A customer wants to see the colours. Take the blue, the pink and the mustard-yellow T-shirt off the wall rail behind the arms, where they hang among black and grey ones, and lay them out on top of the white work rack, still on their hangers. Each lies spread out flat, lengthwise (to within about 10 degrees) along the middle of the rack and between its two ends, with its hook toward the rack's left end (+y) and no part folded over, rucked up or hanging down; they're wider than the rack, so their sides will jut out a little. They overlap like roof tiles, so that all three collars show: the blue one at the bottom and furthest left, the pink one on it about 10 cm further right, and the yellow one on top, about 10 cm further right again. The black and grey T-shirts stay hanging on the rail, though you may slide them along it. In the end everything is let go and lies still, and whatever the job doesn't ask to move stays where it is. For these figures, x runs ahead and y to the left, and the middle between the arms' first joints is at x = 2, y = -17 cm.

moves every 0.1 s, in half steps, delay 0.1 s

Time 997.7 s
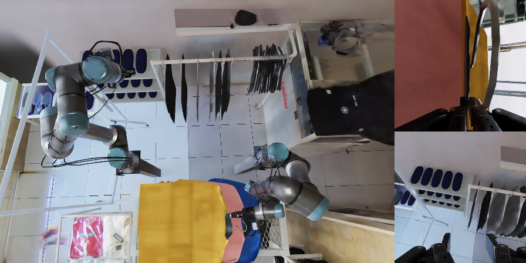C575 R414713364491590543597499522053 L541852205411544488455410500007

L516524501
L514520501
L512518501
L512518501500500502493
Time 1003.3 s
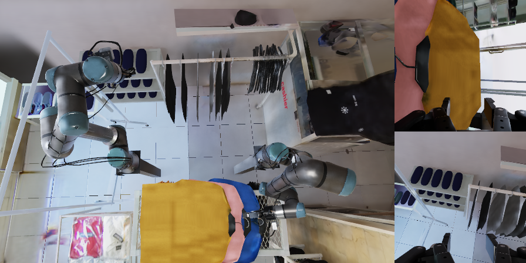C575 R414713364491590543597499522053 L564835207410541487459409500058

L547354510500500500523
L537384508500500500519
L527416506500500500515
L516450503500500500506
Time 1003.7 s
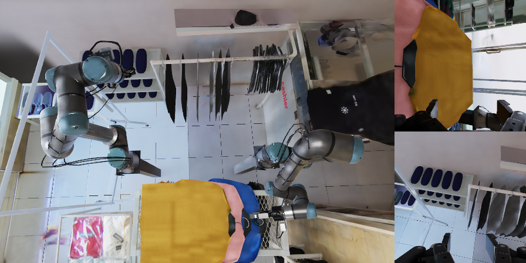C575 R414713364491590543597499522053 L569819208410541488459409500085

L508476502
L504488501
L502494500
hold
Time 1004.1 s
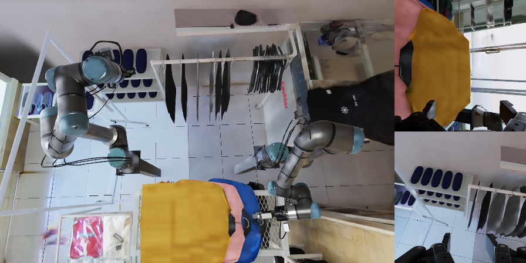C575 R414713364491590543597499522053 L571815208410541488459409500088

hold
hold
hold
hold
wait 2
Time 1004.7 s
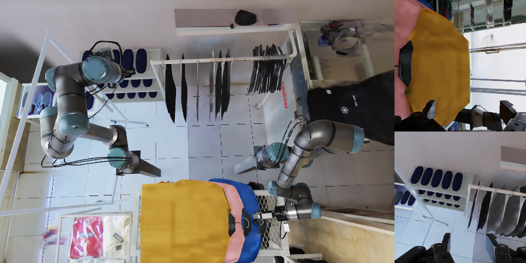C575 R414713364491590543597499522053 L571814208410541488459409500088

hold
hold
hold
hold
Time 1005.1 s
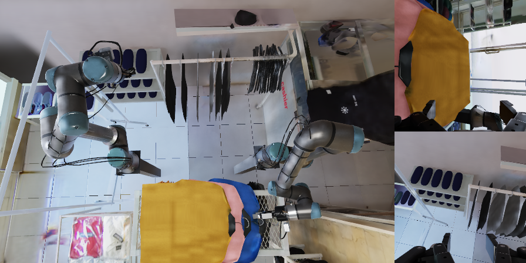C575 R414713364491590543597499522053 L571815208410541488459409500088

hold
hold
hold
hold
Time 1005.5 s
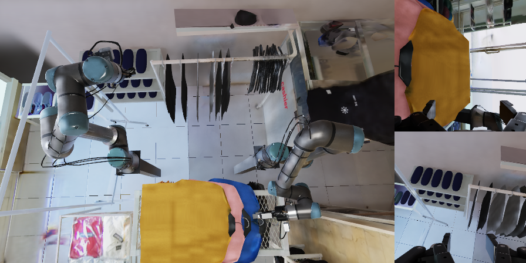C575 R414713364491590543597499522053 L571815208410541488459409500088

done
